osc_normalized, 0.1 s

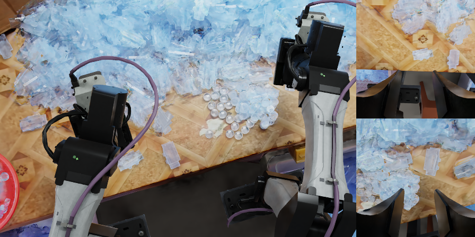R 255 -318 123, 47 -16 -87, -36 -93 -2, 46. L 214 111 193, 43 3 -90, 2 -100 -3, 47. Camera 61 4 1058, 17 -5 -98, -28 -96 0

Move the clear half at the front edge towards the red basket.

[-0.007, -0.021, -0.069, -0.002, -0.004, -0.029, -0.06, -0.030, -0.065, -0.059, -0.005, 0.003, 0.010, -0.06]
